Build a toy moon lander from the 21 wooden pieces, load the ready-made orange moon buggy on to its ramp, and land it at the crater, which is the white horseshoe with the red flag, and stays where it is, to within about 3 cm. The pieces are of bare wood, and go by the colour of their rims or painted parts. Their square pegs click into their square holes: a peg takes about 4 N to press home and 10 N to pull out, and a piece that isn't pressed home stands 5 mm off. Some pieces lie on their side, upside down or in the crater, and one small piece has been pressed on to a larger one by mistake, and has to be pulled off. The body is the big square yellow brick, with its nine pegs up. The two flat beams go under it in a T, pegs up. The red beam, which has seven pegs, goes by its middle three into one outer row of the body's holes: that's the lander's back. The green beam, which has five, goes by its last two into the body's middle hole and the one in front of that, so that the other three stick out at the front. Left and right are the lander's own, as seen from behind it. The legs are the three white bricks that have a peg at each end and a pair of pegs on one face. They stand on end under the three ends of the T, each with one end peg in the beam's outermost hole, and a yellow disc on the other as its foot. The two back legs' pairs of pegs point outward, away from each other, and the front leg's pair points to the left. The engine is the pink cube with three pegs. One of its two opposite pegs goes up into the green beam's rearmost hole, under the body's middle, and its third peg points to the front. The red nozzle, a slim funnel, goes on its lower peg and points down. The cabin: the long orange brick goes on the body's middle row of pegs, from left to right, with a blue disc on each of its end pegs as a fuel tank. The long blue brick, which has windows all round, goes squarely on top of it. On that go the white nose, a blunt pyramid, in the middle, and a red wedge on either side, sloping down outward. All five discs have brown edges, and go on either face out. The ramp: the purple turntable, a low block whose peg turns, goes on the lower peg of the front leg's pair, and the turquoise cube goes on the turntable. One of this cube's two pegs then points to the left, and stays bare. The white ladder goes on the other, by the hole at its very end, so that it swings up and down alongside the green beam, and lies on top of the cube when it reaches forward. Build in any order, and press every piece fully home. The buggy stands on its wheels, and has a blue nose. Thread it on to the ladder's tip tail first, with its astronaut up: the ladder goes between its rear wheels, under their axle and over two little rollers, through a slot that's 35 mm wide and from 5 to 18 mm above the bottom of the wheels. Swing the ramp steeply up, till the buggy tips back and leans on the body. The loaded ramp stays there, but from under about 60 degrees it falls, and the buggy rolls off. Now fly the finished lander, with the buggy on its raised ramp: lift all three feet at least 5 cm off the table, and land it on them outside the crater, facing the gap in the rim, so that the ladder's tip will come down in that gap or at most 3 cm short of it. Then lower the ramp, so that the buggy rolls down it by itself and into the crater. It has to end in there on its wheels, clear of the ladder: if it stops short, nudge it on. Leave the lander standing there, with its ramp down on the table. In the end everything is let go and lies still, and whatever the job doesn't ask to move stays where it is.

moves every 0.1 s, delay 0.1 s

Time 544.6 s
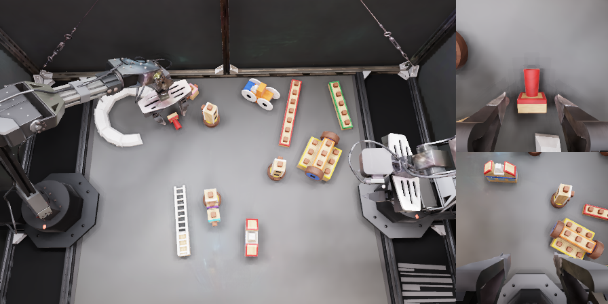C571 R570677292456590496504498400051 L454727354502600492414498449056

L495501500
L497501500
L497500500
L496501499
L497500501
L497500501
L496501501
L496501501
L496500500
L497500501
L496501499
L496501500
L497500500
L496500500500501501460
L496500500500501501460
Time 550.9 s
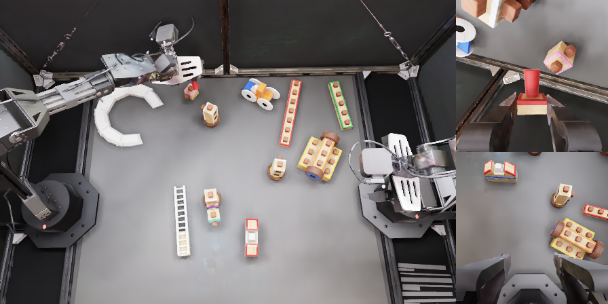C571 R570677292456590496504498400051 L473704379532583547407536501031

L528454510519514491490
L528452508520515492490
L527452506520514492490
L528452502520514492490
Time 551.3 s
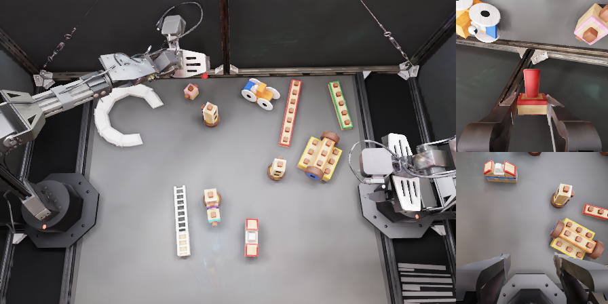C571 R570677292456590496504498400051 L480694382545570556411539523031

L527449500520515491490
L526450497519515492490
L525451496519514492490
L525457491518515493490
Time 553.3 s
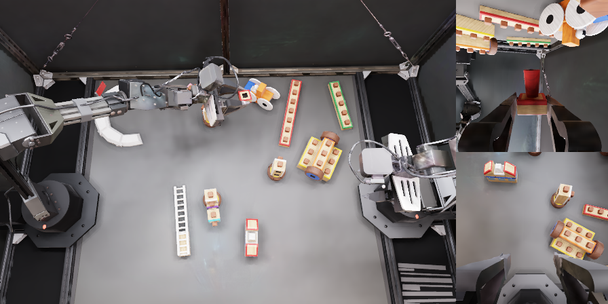C571 R570677292456590496504498400051 L511691352592533519478504597031

L503514469503514499490
L501514466503515498490
L501513467502514498490
L499514465501515499490
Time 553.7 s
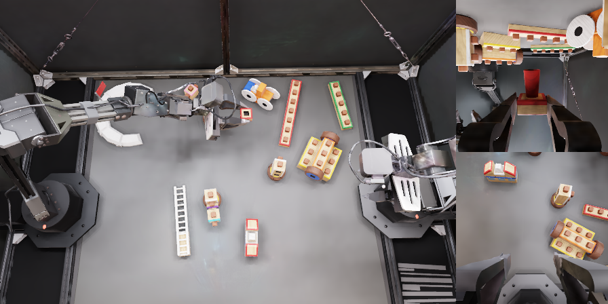C571 R570677292456590496504498400051 L512697342594532505495501600031

L497516463501516499490
L497513467501514498490
L495512466501515498490
L493512463500516498490
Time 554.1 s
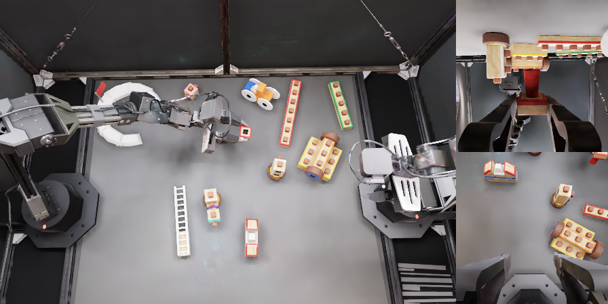C571 R570677292456590496504498400051 L511703331594532489512499599031

L493511466500514498490
L492510467499514498490
L491511469498513498490
L490509471498512498490
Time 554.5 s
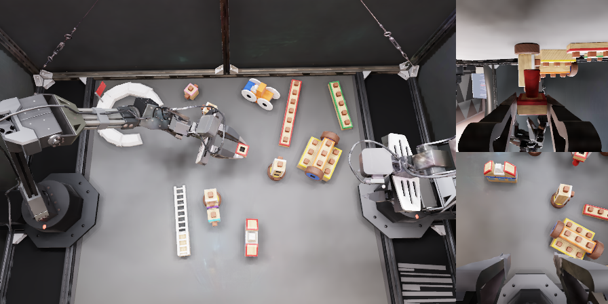C571 R570677292456590496504498400051 L509707320591531473529499596031

L492507477499509498490
L495507483499507498490
L496509488499505498490
L497509490499503499490
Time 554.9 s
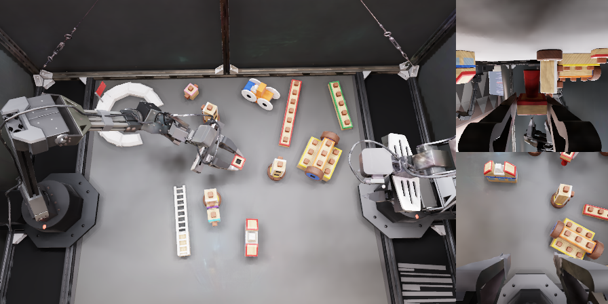C571 R570677292456590496504498400051 L506711313588529463539499592031

L498507492499502499490
L498506493499502499490
L498507494
L499505495499502498490
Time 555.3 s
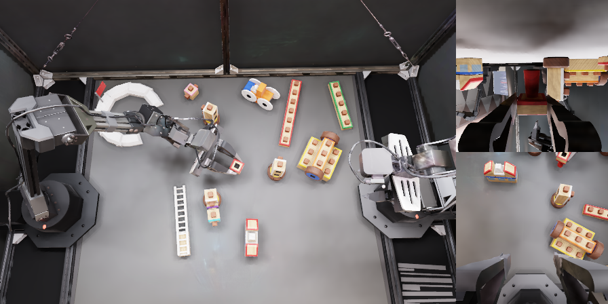C571 R570677292456590496504498400051 L505714311587529461541500591031

L499505494
L499503496
L500500498
L500498497
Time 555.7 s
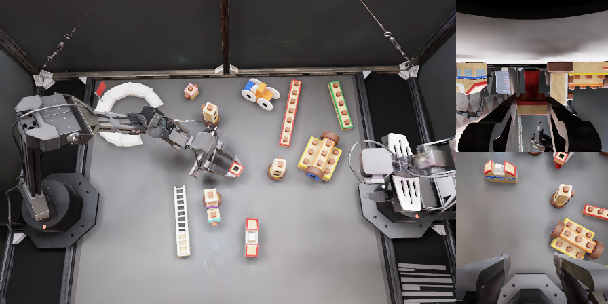C571 R570677292456590496504498400051 L505716310587529459543500590031

L500498498
L500498497
L501498498
L501498497
L500498498
L500498498
L501497498
L501497499
L501498499
L501498498
L501497499
L500498498
L501496498
L500498498
L501497499
hold
L501497500
L500498499
L500498498
L500498498
hold
hold
hold
hold
L500498499
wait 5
L501499502
hold
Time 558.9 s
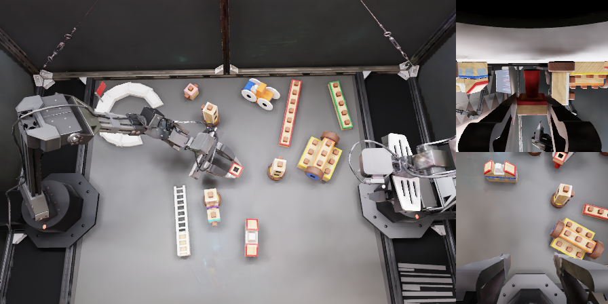C571 R570677292456590496504498400051 L505716309587528459543500590031

L501499501
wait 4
L503499500
L504499503502501498490
L505501504
L505504503
L503507505
L503507505
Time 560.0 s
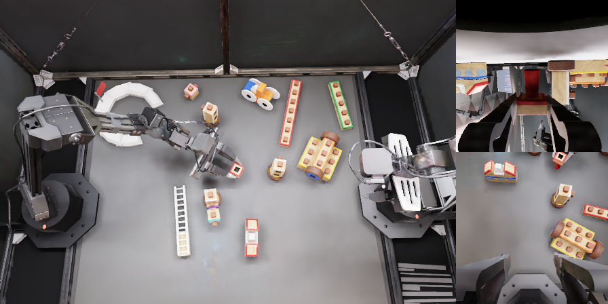C571 R570677292456590496504498400051 L505716309587527458544498590031

L503506504
L503502505
L502502506
L502501505
